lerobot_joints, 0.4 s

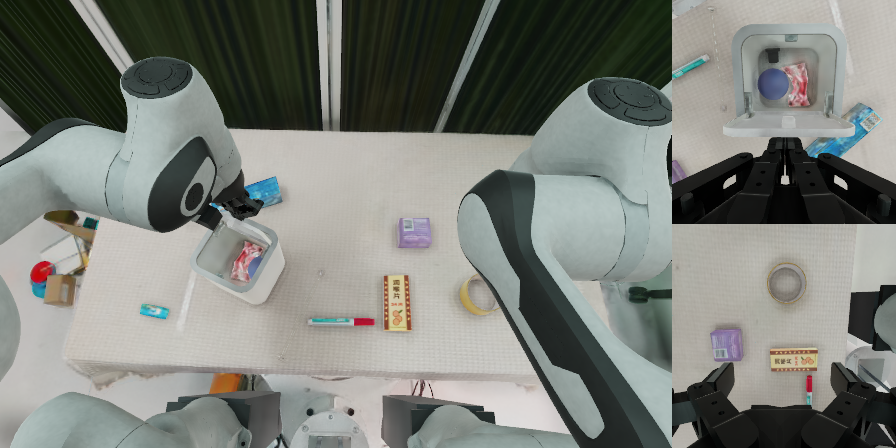R joints 0 -40 0 -154 1 111 45, 321 -243 297, -5 1 -100, -100 -1 5, 85. L joints -23 -26 12 -150 5 125 144, 383 177 253, -1 -2 -100, 40 91 -2, 1. Camera 106 -3 880, 38 1 -92, 3 -100 1
{"right_j1.pos": 0.4, "right_j2.pos": -39.6, "right_j3.pos": 0.0, "right_j4.pos": -153.9, "right_j5.pos": 0.8, "right_j6.pos": 111.4, "right_j7.pos": 45.1, "right_grip.pos": 100, "left_j1.pos": -22.8, "left_j2.pos": -25.6, "left_j3.pos": 12.0, "left_j4.pos": -150.2, "left_j5.pos": 5.0, "left_j6.pos": 125.0, "left_j7.pos": 144.3, "left_grip.pos": 2}

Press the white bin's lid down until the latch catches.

{"right_j1.pos": 0.4, "right_j2.pos": -39.6, "right_j3.pos": 0.0, "right_j4.pos": -153.9, "right_j5.pos": 0.8, "right_j6.pos": 111.4, "right_j7.pos": 45.1, "right_grip.pos": 100, "left_j1.pos": -20.3, "left_j2.pos": -35.5, "left_j3.pos": 14.0, "left_j4.pos": -165.5, "left_j5.pos": 10.7, "left_j6.pos": 130.3, "left_j7.pos": 143.4, "left_grip.pos": 0}
